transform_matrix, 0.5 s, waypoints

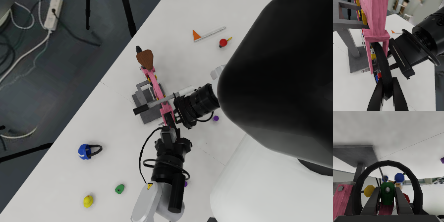R 216 0 127, 37 63 -68, -85 52 3, 29. L 185 55 170, 35 -80 -48, -77 -54 34, 16. Camera 187 109 928, 9 -13 -99, -82 -57 0
right matrix: -0.377 -0.851 0.365 0.216 -0.572 0.524 0.631 0.000 -0.728 0.029 -0.685 0.127; gripper: 0.029
left matrix: 0.532 -0.769 0.353 0.185 -0.250 -0.542 -0.803 0.055 0.809 0.339 -0.481 0.170; gripper: 0.016

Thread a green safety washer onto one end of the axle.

right matrix: -0.379 -0.850 0.366 0.216 -0.570 0.526 0.631 0.002 -0.728 0.030 -0.684 0.127; gripper: 0.044
left matrix: 0.533 -0.769 0.352 0.185 -0.250 -0.541 -0.803 0.055 0.808 0.340 -0.481 0.170; gripper: 0.000
